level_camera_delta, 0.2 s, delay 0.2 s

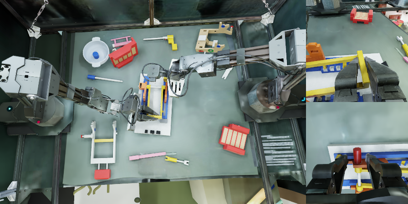R 78 799 283, -12 99 3, -12 1 -99, 31. L 6 797 148, 96 25 -15, -14 -7 -99, 10. Camera 861, -1 97 26, 100 1 0

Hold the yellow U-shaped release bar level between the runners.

R501483500501499500501 L498513499505501501490
